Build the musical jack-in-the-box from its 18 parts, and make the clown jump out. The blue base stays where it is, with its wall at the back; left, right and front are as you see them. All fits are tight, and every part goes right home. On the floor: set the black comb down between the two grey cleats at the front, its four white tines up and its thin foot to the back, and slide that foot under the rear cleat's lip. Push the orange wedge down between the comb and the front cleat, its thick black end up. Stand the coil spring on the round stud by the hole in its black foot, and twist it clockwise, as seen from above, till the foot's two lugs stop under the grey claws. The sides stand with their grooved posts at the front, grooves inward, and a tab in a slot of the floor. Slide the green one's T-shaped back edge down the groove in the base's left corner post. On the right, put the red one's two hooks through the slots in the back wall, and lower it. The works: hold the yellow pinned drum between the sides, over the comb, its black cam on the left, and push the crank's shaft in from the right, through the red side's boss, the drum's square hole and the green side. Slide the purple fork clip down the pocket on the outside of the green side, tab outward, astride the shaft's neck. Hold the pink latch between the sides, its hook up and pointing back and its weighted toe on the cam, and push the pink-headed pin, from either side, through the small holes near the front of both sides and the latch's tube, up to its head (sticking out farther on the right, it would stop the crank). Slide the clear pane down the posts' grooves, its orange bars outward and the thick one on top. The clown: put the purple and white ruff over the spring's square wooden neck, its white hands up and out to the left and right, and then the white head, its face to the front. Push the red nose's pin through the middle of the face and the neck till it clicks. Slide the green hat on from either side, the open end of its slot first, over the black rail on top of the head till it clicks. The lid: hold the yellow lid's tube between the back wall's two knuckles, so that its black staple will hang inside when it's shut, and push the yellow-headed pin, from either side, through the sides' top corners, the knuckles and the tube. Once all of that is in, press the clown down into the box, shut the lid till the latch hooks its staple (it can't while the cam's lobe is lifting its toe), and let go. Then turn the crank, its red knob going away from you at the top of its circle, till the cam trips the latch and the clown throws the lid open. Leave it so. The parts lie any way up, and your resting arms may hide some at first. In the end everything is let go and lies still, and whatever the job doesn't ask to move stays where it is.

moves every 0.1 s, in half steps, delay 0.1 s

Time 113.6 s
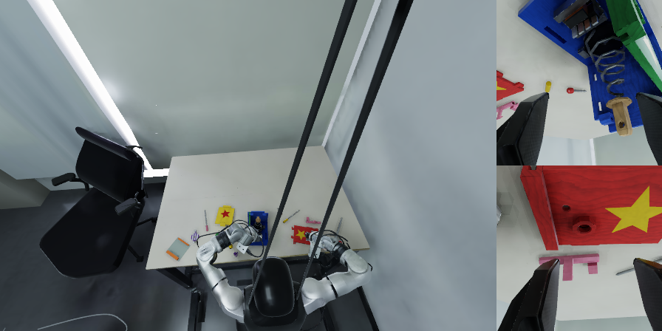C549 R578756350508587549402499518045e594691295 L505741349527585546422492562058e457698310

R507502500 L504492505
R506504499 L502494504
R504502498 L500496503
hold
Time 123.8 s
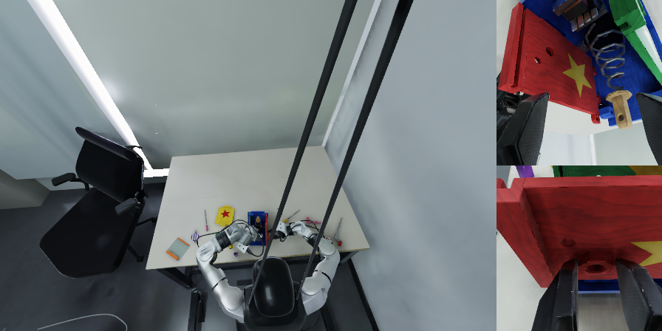C549 R521758351414550502502500600022e578713314 L506740350528584547422492562058e457698310

R499498512
R501498513
R501498513
R500500510
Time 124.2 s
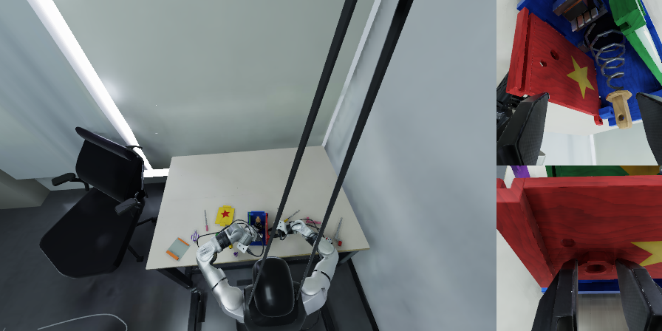C549 R521758353414550502502500600022e577713315 L506740350528584547422492562058e457698310

R501500506
R500504503
R499508502
R500508503
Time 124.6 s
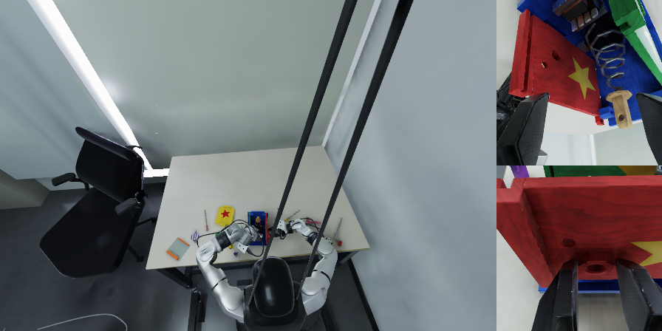C549 R521758353414550501501500600022e577713315 L506740350528584547422492562058e457698310

R499510502
R499510502
R499512502
R501514498498502496490
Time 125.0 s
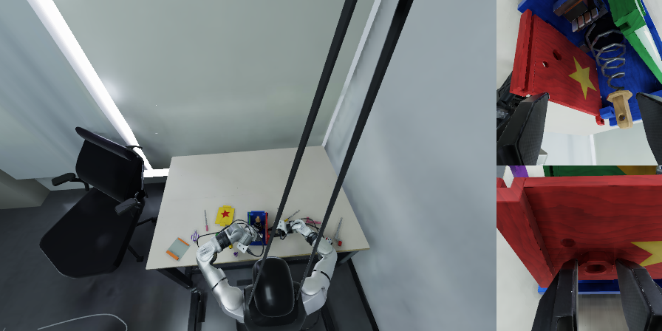C549 R521758353413550501501499600022e576714315 L506740350528584547422492562058e457698310

R504516498
R504514498496502495490
R504514498
R504514498
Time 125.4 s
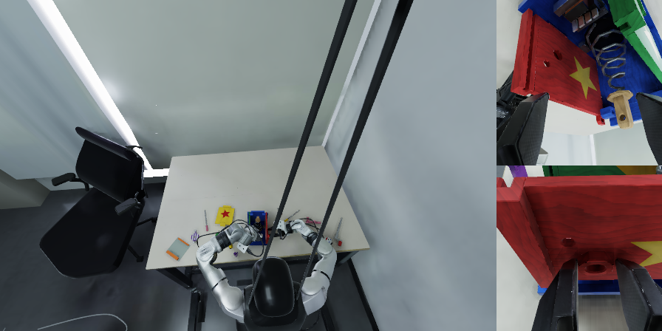C549 R521758354413550502501499600022e576714315 L506740350528584547422492562058e457698310

R504514498
R504512498
R504510498
R504508498
